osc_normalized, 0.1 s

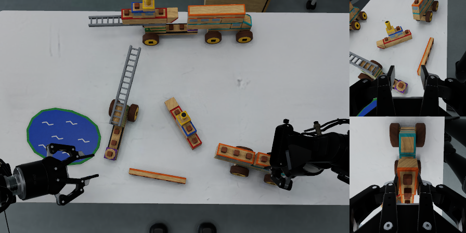R 282 -219 135, 8 26 -96, -97 26 -1, 32. L 268 218 175, 28 -77 -58, -96 -21 -18, 45. Camera 166 21 1005, 26 0 -97, -1 -100 0

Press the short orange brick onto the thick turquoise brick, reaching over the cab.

[-0.001, -0.002, -0.001, 0.000, 0.000, 0.000, 0.99, 0.000, 0.000, 0.000, 0.000, 0.000, 0.000, -0.05]
